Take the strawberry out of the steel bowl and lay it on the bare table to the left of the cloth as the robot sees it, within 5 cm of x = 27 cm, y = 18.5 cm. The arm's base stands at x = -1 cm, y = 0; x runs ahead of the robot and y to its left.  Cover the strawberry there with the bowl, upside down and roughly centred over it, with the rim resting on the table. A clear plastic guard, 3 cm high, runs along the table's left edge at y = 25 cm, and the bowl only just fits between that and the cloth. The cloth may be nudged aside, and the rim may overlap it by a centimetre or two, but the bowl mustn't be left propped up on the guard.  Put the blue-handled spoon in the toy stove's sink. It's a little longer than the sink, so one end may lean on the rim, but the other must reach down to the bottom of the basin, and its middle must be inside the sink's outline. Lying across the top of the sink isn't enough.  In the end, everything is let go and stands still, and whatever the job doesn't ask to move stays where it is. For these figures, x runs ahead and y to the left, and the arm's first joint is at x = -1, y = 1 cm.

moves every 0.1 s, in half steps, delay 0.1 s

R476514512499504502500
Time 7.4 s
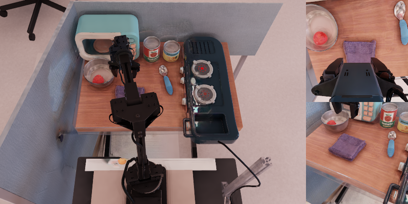C561 R481691384500600505400499508052

R453528521497506501500
R441534526497506501500
R450526517
R450526517497502501500
R443532522496508500500
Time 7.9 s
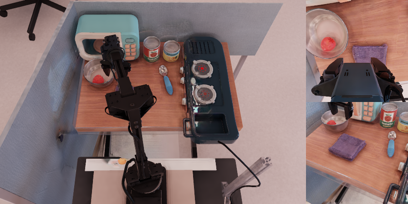C561 R472697389500600504401499514052

R440536520496506500500
R458526507
R465518506497502501500
R467516512497506501500
R468518510497506501500
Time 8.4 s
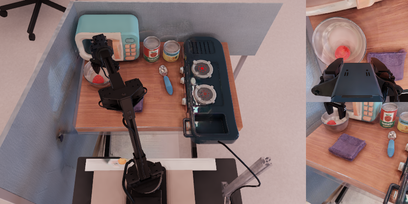C561 R462702395500600504402499518052

R470518505
R477512501
R481510501496502500500
R484508501
R484510501496502500500
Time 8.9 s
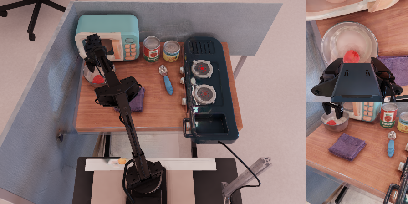C561 R457705397500600503402499519052

R485508499
R484508501497504501500
R488504498
R493504496
R496502495
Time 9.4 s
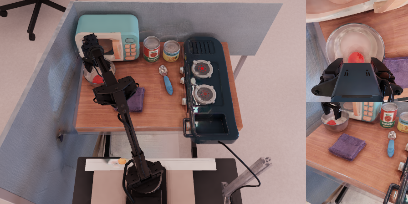C561 R455707398499600503402499520052

R497500494
R496500495
R496500495
R497500496
hold
hold
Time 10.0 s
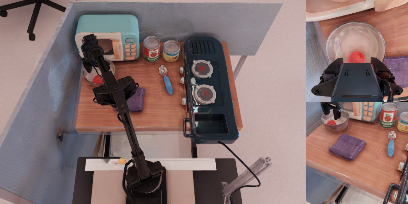C561 R454707397499600502402499521052

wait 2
R499520497
R497536496
R498540495
R500538496
R502526496497500501500
R501522498
R502520501
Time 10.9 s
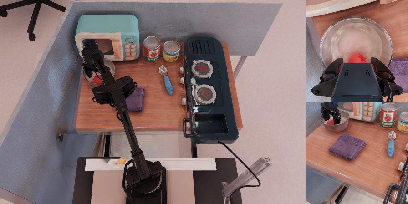C561 R454714396499600499402500521052

R503522499
R503522499
R503520499
R503518499
R501512498
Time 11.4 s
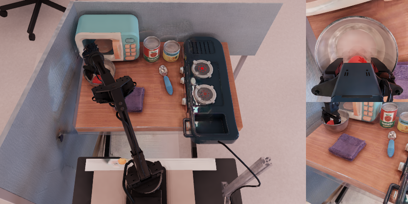C561 R454717396499600499402500521052

R501508498
R500506500
R503506499
R502506501
R500506500
R503504499
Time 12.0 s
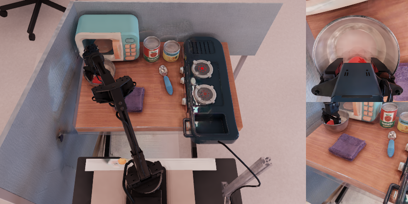C561 R454718396499600499402500521052

hold
hold
hold
hold
R502498501500500500476
R500500500500500500476
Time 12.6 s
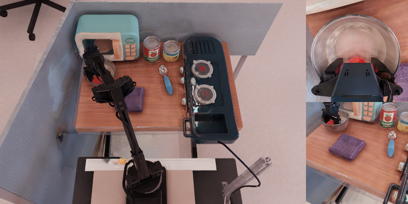C561 R454719396499600499402500521041

R500500500500500500488
R500500500500500500489
R500500500500500500489
R507470513502500501490
R513440523504500500490
R512412520
R506394510
R504428509
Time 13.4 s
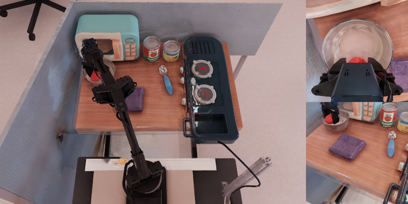C561 R453705397498600501402498521040

R506468510
R509490505
R510496503
R510494503
R509494505
R507496504
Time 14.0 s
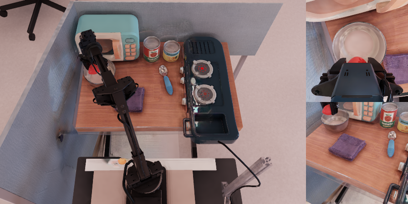C561 R453702398498600502402498521040

R504496502
hold
hold
hold
R500502470500490500490
R495504441500482500490
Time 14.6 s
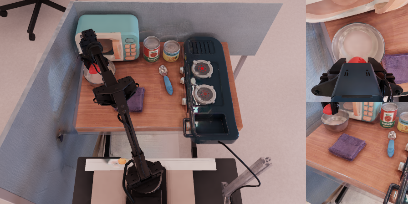C561 R454703396499600499402499519040

R493502424500480500490
R489496451502486501490
R488498446502486501490
R492506433502480501490
R498504427500480500490
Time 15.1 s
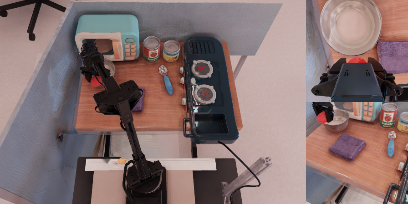C561 R456704381499600498400499508040

R491524443502482501490
R492544460500484500490
R494548468498486499490
R495530479498490499490
R495526488500492500490
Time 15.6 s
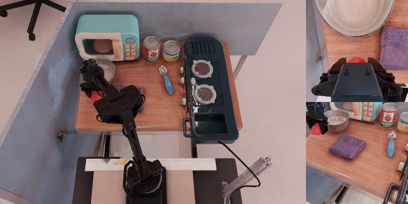C561 R456709373499600499400499497040

R492532494500494500490
R496536491
R496532491498494499490
R494526490500494500490
R495522493
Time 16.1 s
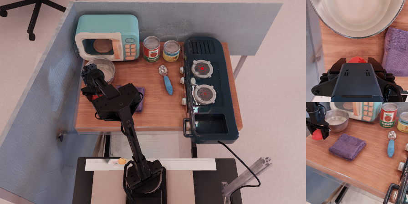C561 R456715373499600500400499494040

R493522492
R493520492498496499490
R496518491
R494518490
R493512492500496500514
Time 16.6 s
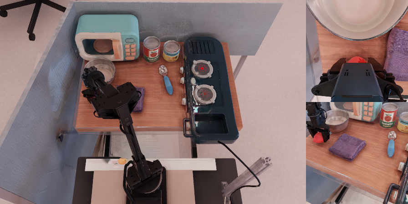C561 R456718373499600500400499493041

R495510493500498500512
R495508493500498500508
R495506493
R495506493
R495506493
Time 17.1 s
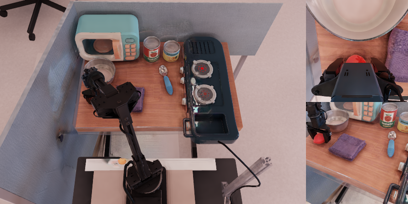C561 R456719373499600500400499493050

R494506495
R497504496
hold
hold
hold
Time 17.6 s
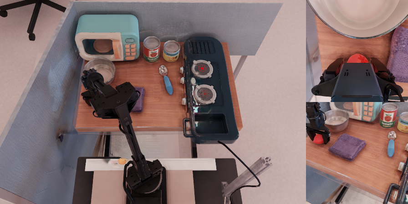C561 R455719372499600500400499492050

hold
R502456505501502503500
R506414510501504507500
R515414528502502510500
R520424551504502514500
R535464563501506512491
R544494571499506511491
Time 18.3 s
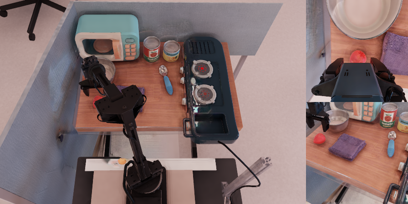C561 R457704381491600501401491488045

R540504557496506507495
R538508556496506507488
R535504559498504508488
R536500555499506506493
R528500533498506504500
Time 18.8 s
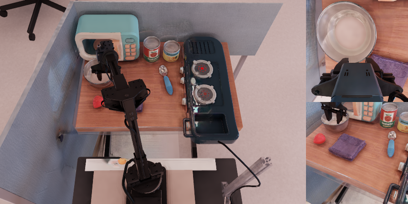C561 R464706393486599500402486490030

R522500527498504504500
R519498528499502506500
R521500529
R521498525
R519498519
